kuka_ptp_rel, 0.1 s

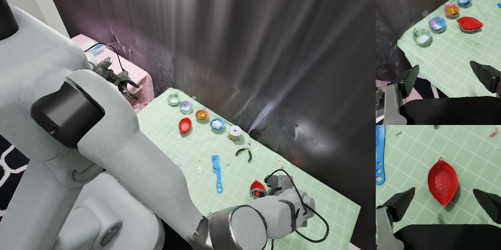R joints -52 32 -2 49 26 -5 -47, 406 -535 78, 36 27 -90, 59 -80 0, 99. L joints 15 -21 68 -90 -58 -3 10, 435 264 169, 47 -48 -74, -71 -70 0, 85. Camera -78 -510 1009, 48 39 -78, 63 -78 0

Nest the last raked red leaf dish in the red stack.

R: PTP_REL {A1 0.68, A2 1.28, A3 -0.20, A4 -0.91, A5 -0.36, A6 -0.43, A7 0.78}
R: GRIP(100.4)
L: GRIP(85.5)
